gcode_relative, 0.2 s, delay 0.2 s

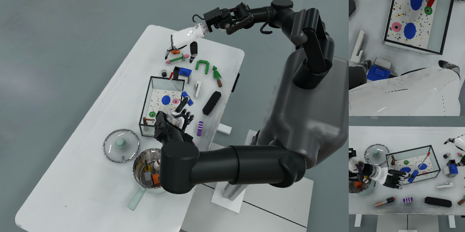R 448 -176 200, 5 44 -90, 84 46 27, 102, tips -27 69 188, -29 194 204, -32 117 142, -51 122 141, -69 129 139. L 330 -4 190, -2 -100 -1, 23 1 -97, 20, tips 12 103 199, 12 156 208, 20 115 147, 38 118 146, 56 125 146. Camera 148 525 1002, 21 -46 -86, -91 -41 0

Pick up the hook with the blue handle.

T1 G91 G1 X-40.6 Y35.9 Z6.5 A-7.1 B-3.3 C8.8 S102.0
T2 G91 G1 X0.0 Y0.0 Z0.0 A0.0 B0.0 C0.0 S0.0
